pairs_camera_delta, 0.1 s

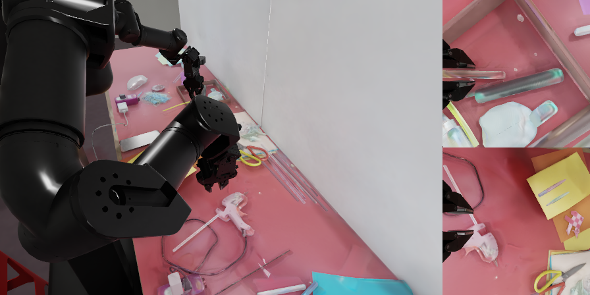R -17 100 774, -8 53 85, 96 -20 21, 23. L -125 -240 1425, 4 74 67, 96 15 -23, 17. Camera 709, -1 -78 -62

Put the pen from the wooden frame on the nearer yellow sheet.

R: position x=+0 y=+0 z=+0 rotation rx=+0.0 ry=+0.1 rz=+0.0 grip=-1 | L: grip=-6
